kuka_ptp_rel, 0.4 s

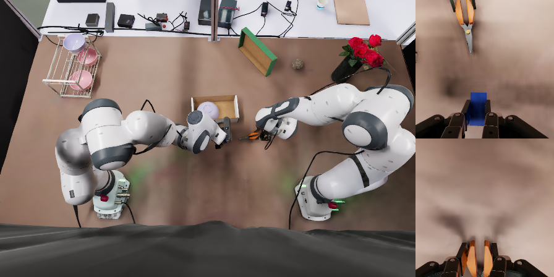R joints 17 14 26 -153 62 169 55, 296 -250 14, -8 31 -95, -96 -28 -1, 35. L joints -72 28 1 -125 -47 172 60, 244 -52 48, 2 -37 -93, -100 -7 1, 22. Camera -147 4 1219, 32 2 -95, 3 -100 -1

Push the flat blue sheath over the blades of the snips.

R: GRIP(0.0)
L: PTP_REL {A1 -4.71, A2 5.36, A3 3.83, A4 5.13, A5 0.13, A6 0.47, A7 -8.60}
L: GRIP(0.3)
